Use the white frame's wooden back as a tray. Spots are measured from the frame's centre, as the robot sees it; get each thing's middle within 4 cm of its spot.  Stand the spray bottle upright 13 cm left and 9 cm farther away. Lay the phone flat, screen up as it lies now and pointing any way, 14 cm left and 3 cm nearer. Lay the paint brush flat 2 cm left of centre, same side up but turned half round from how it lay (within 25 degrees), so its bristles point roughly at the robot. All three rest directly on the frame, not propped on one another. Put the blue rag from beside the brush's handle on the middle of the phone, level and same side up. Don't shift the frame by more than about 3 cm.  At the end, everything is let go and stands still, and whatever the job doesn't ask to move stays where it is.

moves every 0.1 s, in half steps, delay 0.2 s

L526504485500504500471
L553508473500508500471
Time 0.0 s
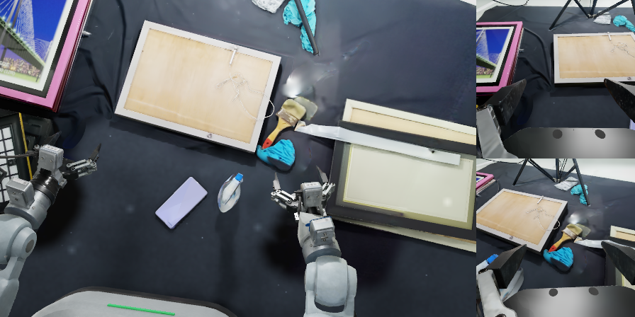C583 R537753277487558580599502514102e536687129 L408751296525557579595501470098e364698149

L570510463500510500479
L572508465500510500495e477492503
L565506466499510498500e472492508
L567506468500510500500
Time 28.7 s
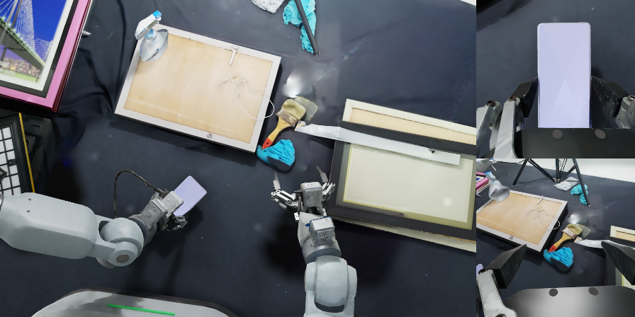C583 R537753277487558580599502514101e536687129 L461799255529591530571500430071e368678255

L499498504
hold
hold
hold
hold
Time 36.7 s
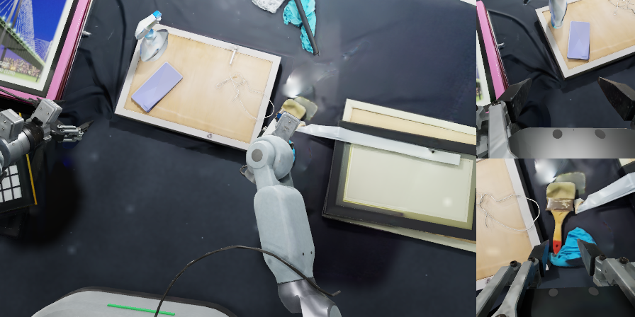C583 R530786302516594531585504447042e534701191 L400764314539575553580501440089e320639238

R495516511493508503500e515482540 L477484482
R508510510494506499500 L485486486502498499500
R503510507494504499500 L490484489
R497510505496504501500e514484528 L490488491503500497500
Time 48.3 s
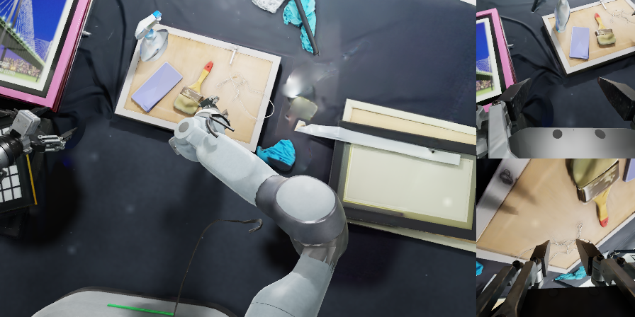C583 R492789323515586548451464579038e535666241 L394758309541570558581501442089e314636229

R529500466498522508500
R526502461496520509500
R528496451496530516500e542520452
R531498464498522510500e535520457
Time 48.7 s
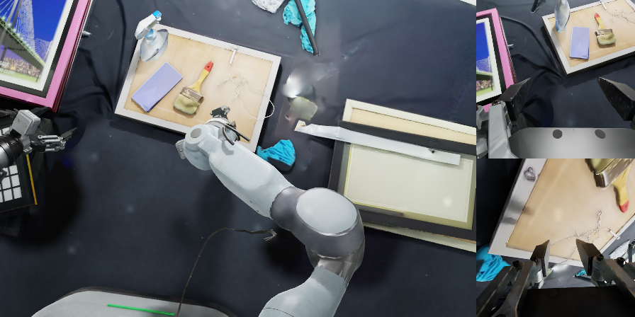C583 R498788315516589543471462588038e542670234 L394758309541570558581501442089e314636229

R524504458496522509500
R527498453497530514500
R529506453495526513500
R527506455495526513500
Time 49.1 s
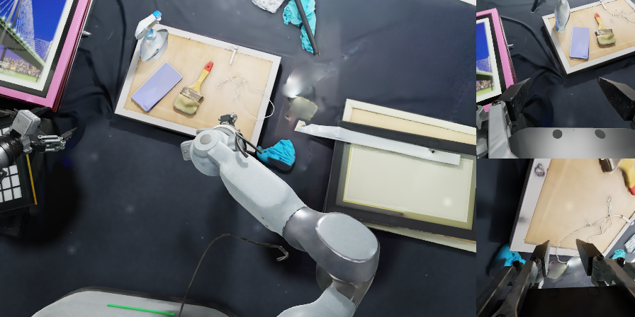C583 R505788306517591538489463592038e546679219 L394758309541570558581501442089e314636229

R530494458497530514500
R524502460495524511500
R528502459497524512500
R535494457499530514500e471550411
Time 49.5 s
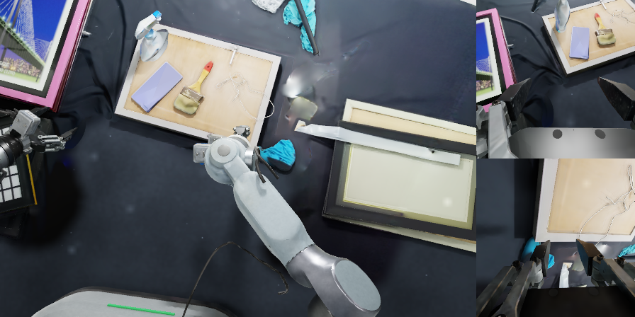C583 R510789299517593533506466594038e545690203 L394758309541570558581501442089e314636229

R526502461496524509500e469544429
R518502465496522509500
R519496470499522512500
R531498464498522510500
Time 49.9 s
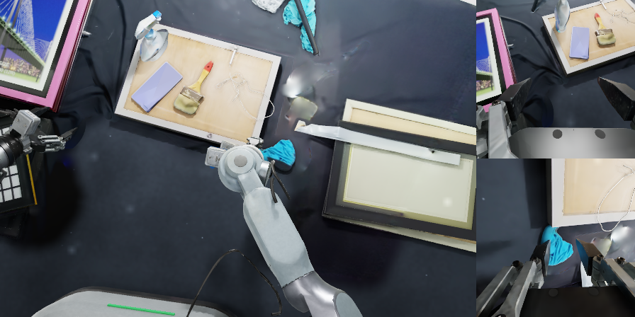C583 R516788291515595528526469591038e541698189 L394758309541570558581501442089e314636229

R518500475499514506500e474522463
R511498486499512504500e472520471
R508500483499512506500
R514498485499510506500
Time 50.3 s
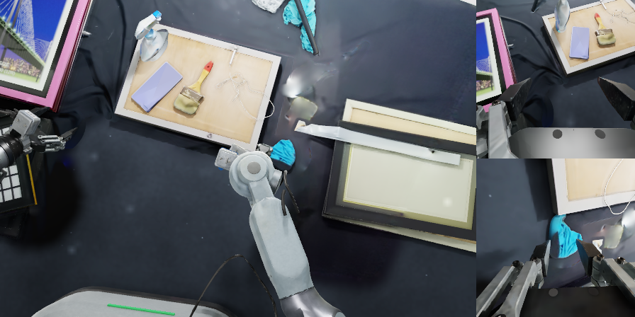C583 R520789287514596525536471589038e538700183 L394758309541570558581501442089e314636229

R511498486499508504500e475516476
R513498489500508502500e463520475
R503500486499510506500
R509498488499508504500
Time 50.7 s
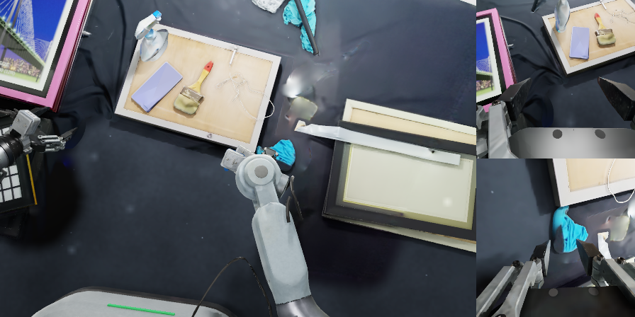C583 R522789283513596523543474587038e533703179 L394758309541570558581501442089e314636229

R510496492500508502500e471514483
R506498493e470514487
R497500497
hold
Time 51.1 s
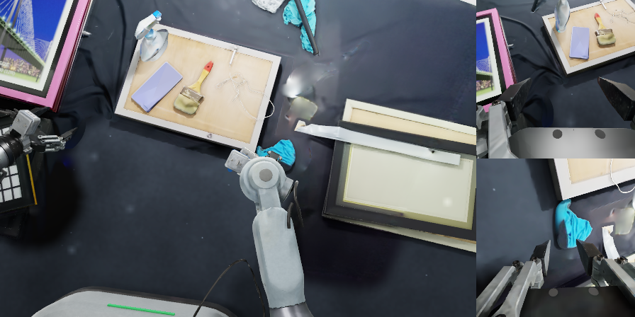C583 R524788282512597522547475585038e530705177 L394758309541570558581501442089e314636229

hold
hold
R503520507
R504542511502502500500
R506562512e450518511
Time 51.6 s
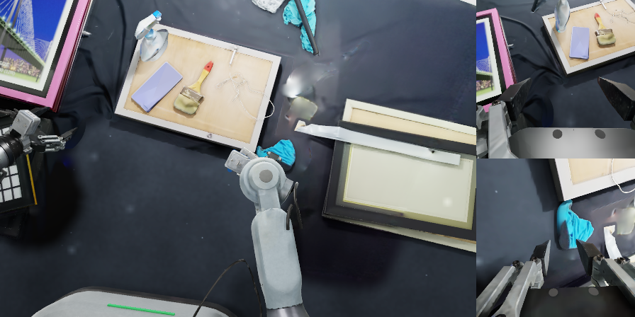C583 R524789282512597523546474585038e527706177 L394758309541570558581501442089e314636229

R507570512e446518518
R508566510
R512556509
R508536508
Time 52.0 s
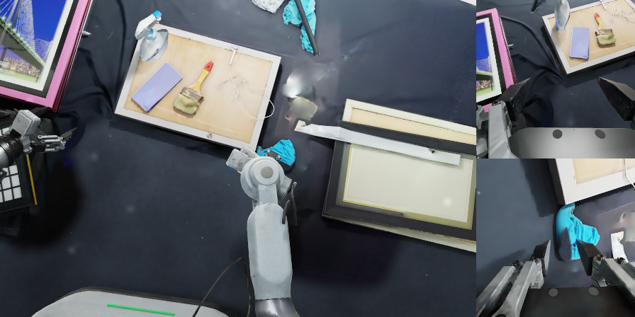C583 R525802285512596523547474584038e520708179 L394758309541570558581501442089e314636229

R503524505
R501510502500500500461
R500504502500500502461
R500500502500500502472
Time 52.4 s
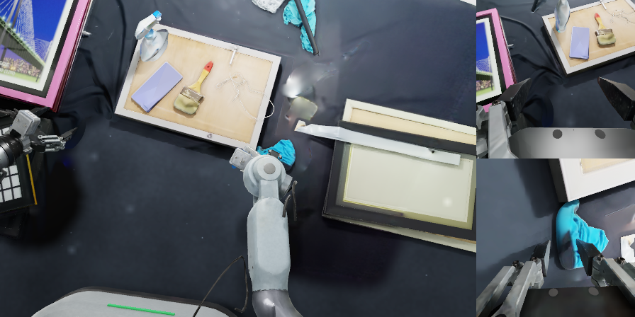C583 R526807286512597523547474584018e518709182 L394758309541570558581501442089e314636229

R501500502500502500491
R501498502500500500491
R501498502500500500491
R500488500
R500476500
R502450500
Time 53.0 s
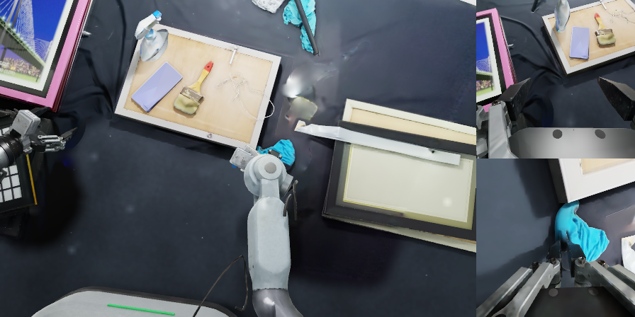C583 R526806286511597522548475584009e519709182 L394758309541570558581501442089e314636229

R500432500e506500483
R499414504e506498483
R495406503
R501400506
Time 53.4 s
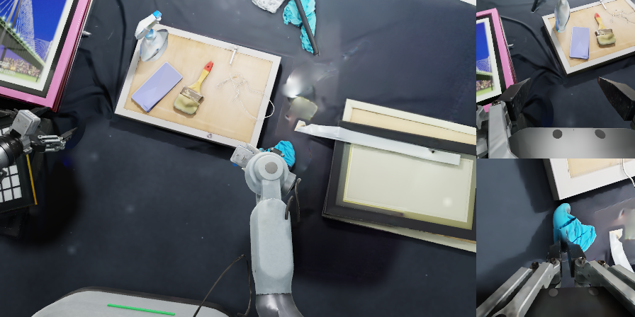C583 R526792285511597522548476584009e522708180 L394758309541570558581501442089e314636229

R503402507
R499424506e502498499
R498442508e492504500
R493472503
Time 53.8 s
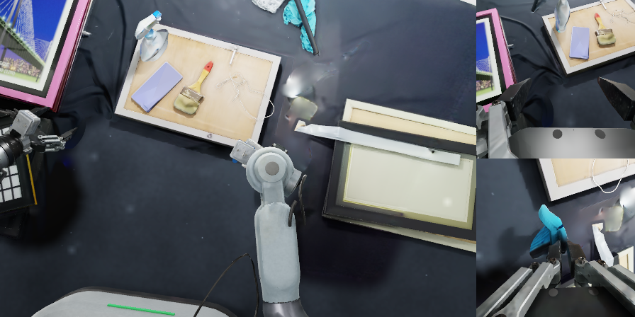C583 R527777286512597522548475584009e524707179 L394758309541570558581501442089e314636229

R500490502
hold
hold
hold
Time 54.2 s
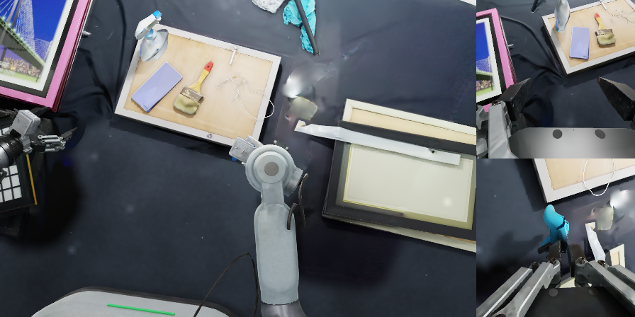C583 R526773286512597523548475584009e523707179 L394758309541570558581501442089e314636229

hold
hold
hold
hold
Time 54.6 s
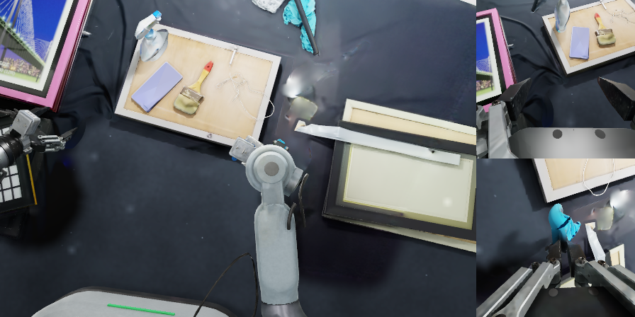C583 R526773286512597523548475584009e523707179 L394758309541570558581501442089e314636229

hold
hold
hold
hold
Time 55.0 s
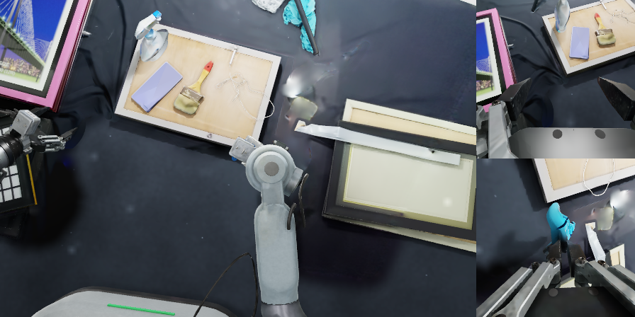C583 R526773286512597523548475584009e523707179 L394758309541570558581501442089e314636229

hold
hold
hold
hold
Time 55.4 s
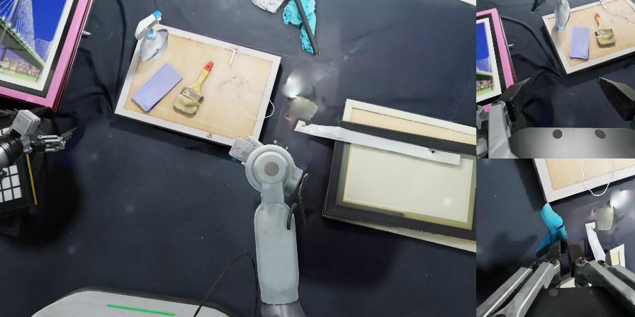C583 R526773286512597523548475584009e523707179 L394758309541570558581501442089e314636229

hold
hold
hold
hold
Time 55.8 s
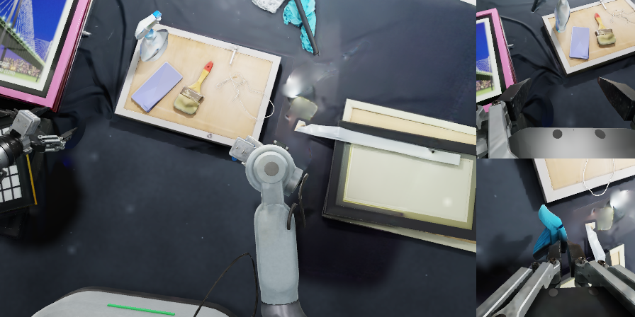C583 R526773286512597523548475584009e523707179 L394758309541570558581501442089e314636229

hold
hold
hold
hold
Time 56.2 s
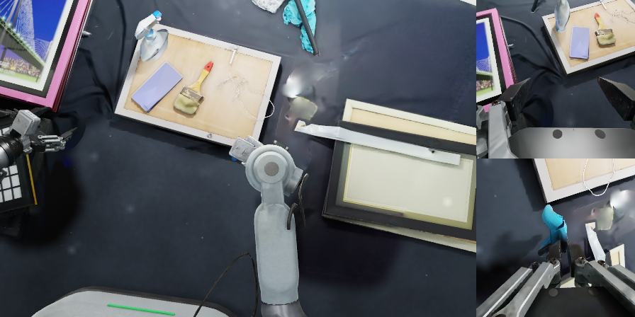C583 R526773286512597523548475584009e523707179 L394758309541570558581501442089e314636229

hold
hold
hold
hold
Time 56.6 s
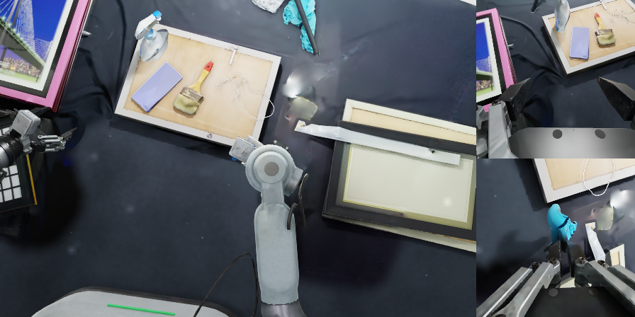C583 R526773286512597523548475584009e523707179 L394758309541570558581501442089e314636229

hold
hold
hold
hold
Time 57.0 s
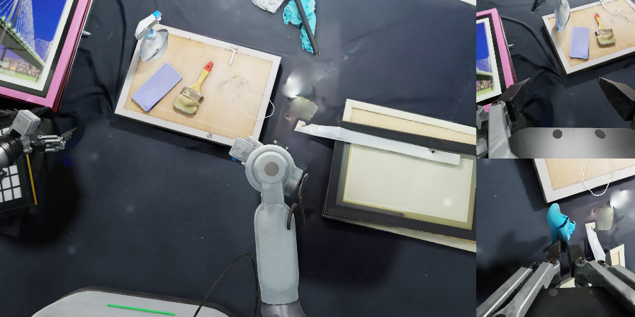C583 R526773286512597523548475584009e523707180 L394758309541570558581501442089e314636229

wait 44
R477488517506492499491
R455478535512482501491
R463484526508486502491
R465486529508486502491
R454482541510480500491
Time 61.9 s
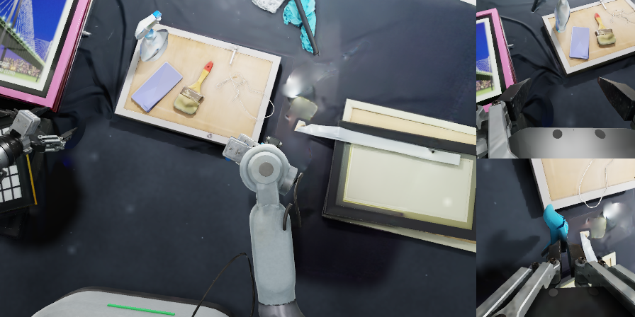C583 R520770291509595529540470586009e522708180 L394758309541570558581501442089e314636229

R445480543512478501491
R443484544512478501491
R442492546514478501491
R443496544512478501491
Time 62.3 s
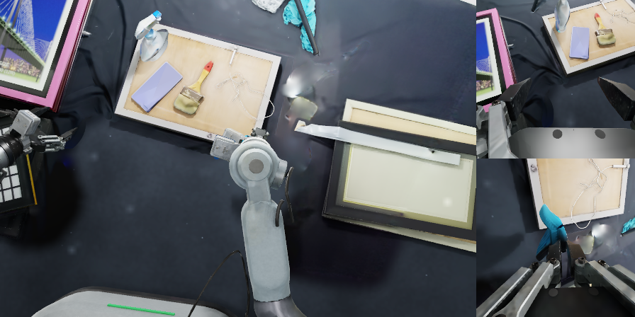C583 R510767300504592538527462589009e521708183 L394758309541570558581501442089e314636229

R445500541510478500491e512494521
R442500546512478501491e518492527
R448500545512478501491
R447502543510478500491
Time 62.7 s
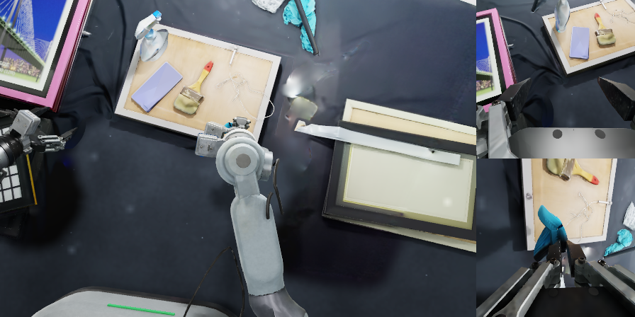C583 R498766309496589546514455588009e521707187 L394758309541570558581501442089e314636229

R444502545512478501491
R443502542512478501491e510492529
R445504541510478500491e515488532
R448502545512478501491
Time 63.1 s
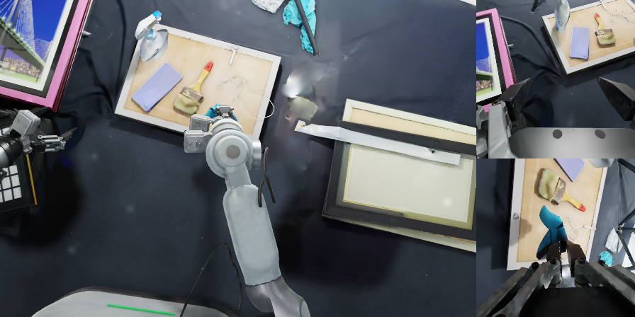C583 R487766318488584553501447585009e521706192 L394758309541570558581501442089e314636229

R447502543512480501491
R445506541510480500491
R443504544510478500491e506486545
R448504545510478500491e512482546
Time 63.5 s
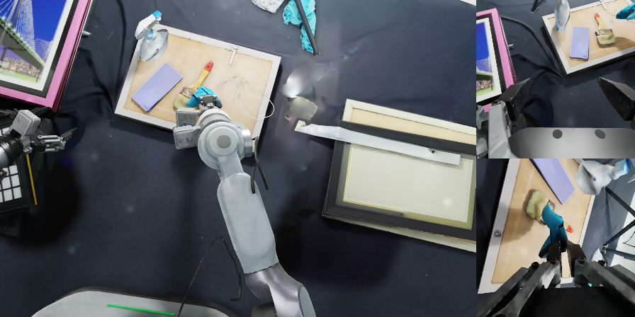C583 R477766326480580557490441580009e522705198 L394758309541570558581501442089e314636229

R453504544513478499491
R449506544512478501491
R445506541510480500491
R449506544510480500491e496478552
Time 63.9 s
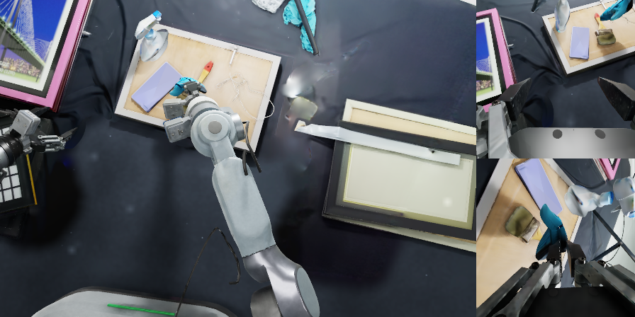C583 R464766336468574560477433570009e521702207 L394758309541570558581501442089e314636229

R446506545512478501491e497474557
R453508543511478498491
R454518541511480498491
R451522544513478499491
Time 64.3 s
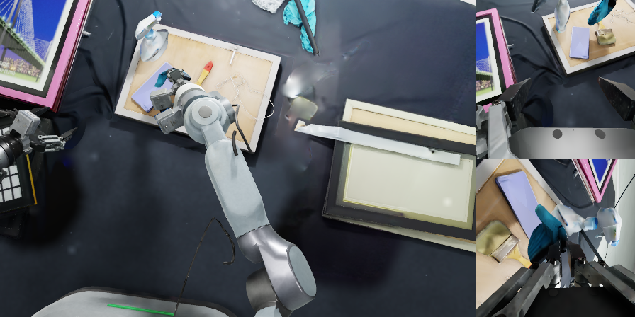C583 R454766344460569560469428561009e519698216 L394758309541570558581501442089e314636229

R459526536508482500492e476468558
R470526530506486499492e481468553
R475526529507486497492
R487536513503492497492
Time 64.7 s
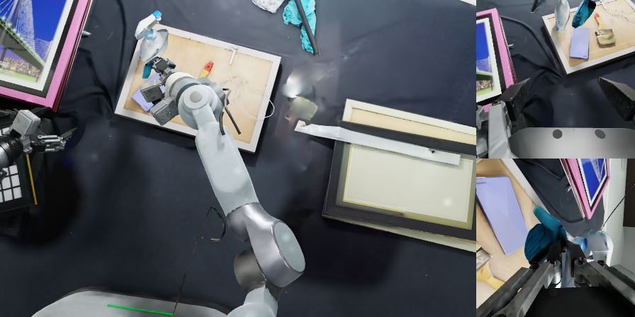C583 R444768352451563560462423551009e513694225 L394758309541570558581501442089e314636229

R504546501
R515546471
R516536448
R513538437e544518459
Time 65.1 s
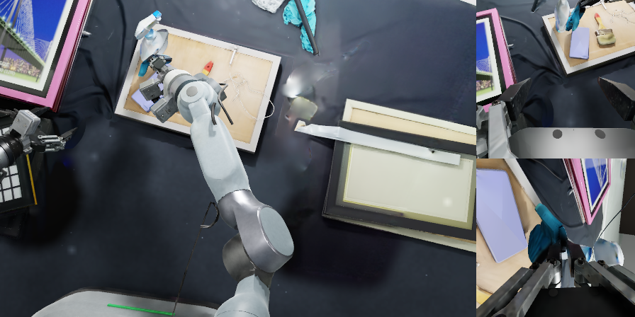C583 R443776350449563559459422548009e512693228 L394758309541570558581501442089e314636229

R508542438e539514466
R503528462
R502530474
R502532482
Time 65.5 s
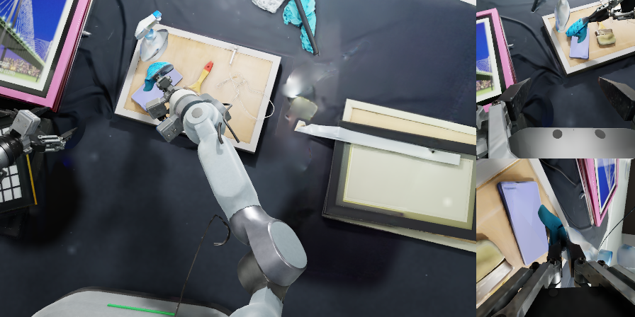C583 R445782341449563559459422548009e516695222 L394758309541570558581501442089e314636229

R506542475
R505534479
R505524489
R501522494e498494508
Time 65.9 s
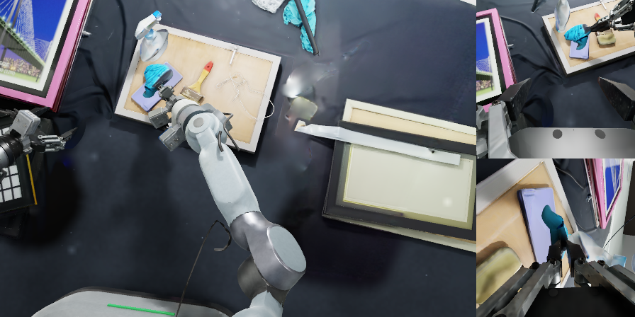C583 R445788338449563559459422548009e516696221 L394758309541570558581501442089e314636229

R504524493e500494510
R505522495
R505516497
R503516497
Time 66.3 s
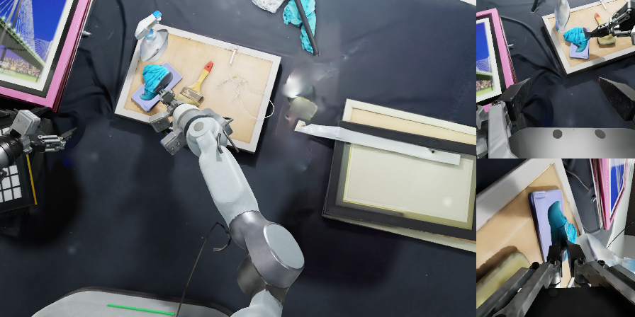C583 R445791337449563559459422548009e515696222 L394758309541570558581501442089e314636229

R503516495
R501516494
R503510497500500500522
R501506496500500500522
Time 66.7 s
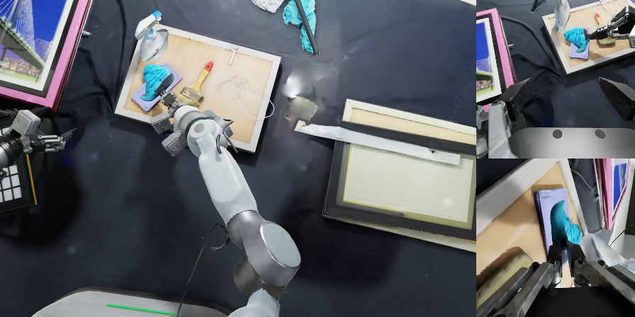C583 R445794336449563559459422548009e514696222 L394758309541570558581501442089e314636229

R502504499500500500518
R502504499500500500505
hold
hold
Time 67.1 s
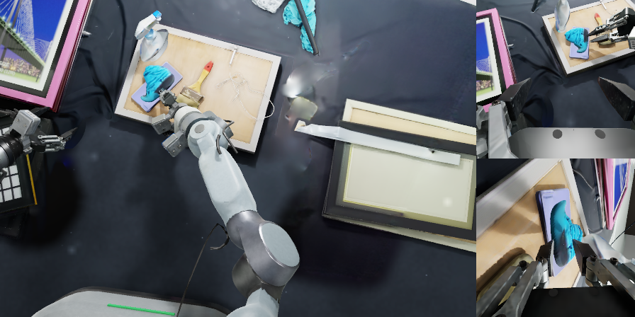C583 R446794336449563559460422548029e513696222 L394758309541570558581501442089e314636229

hold
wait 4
R504478491
R509456486
R523436471
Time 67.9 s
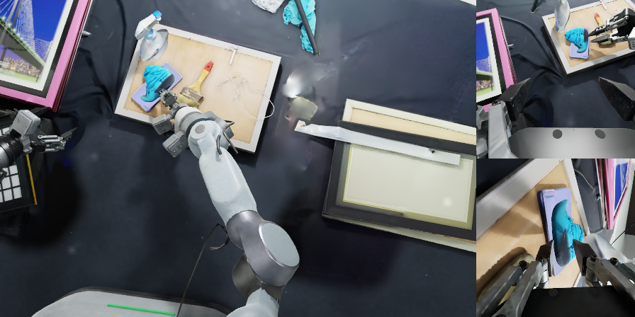C583 R446794335449563559459423548029e517696220 L394758309541570558581501442089e314636229

R526424459
R535426436
R538426427
R543430422
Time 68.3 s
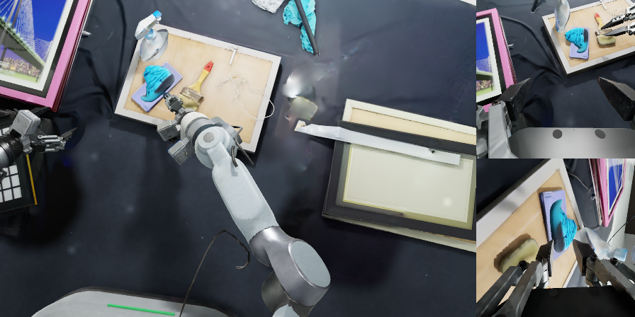C583 R453782327450564559459423549029e531695210 L394758309541570558581501442089e314636229

R543430422
R542430424
R542432424
R523456456
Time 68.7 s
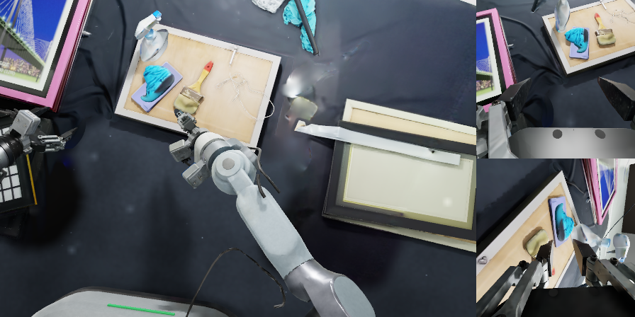C583 R465768309450563559459423548029e548691196 L394758309541570558581501442089e314636229

R503482486
R494492501
hold
hold
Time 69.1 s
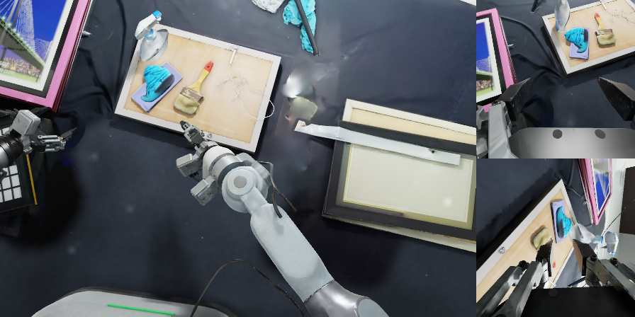C583 R467765305449563559459422548029e554687191 L394758309541570558581501442089e314636229

hold
hold
hold
hold
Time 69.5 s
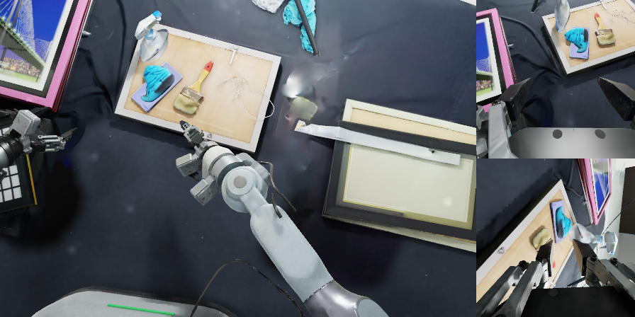C583 R466765305449563559459422548029e554687190 L394758309541570558581501442089e314636229

hold
hold
hold
hold
